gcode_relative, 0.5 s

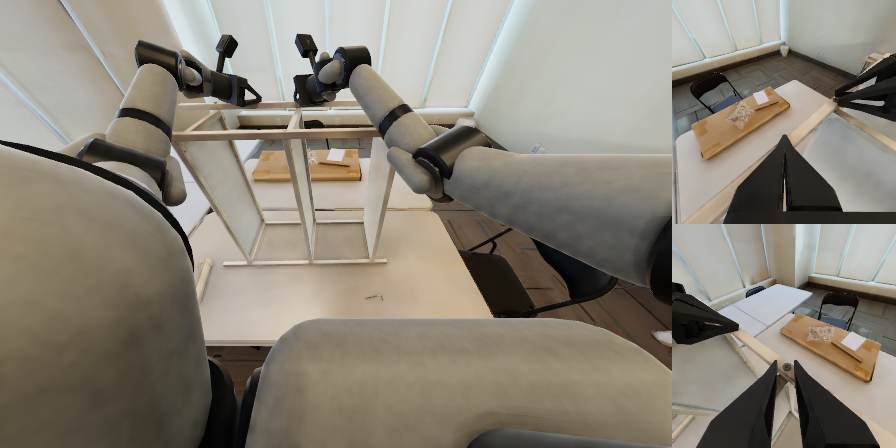R 730 173 552, 70 62 -35, 65 -76 -5, 20. L 731 298 550, 71 -59 -40, -64 -77 -1, 0. Base. Camera 65 60 688, 70 1 -71, 0 -100 0

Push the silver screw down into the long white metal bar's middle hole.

T1 G91 G1 X8.6 Y-7.5 Z11.1 A-3.0 B3.1 C-1.3 S0.0
T2 G91 G1 X0.0 Y-0.3 Z0.1
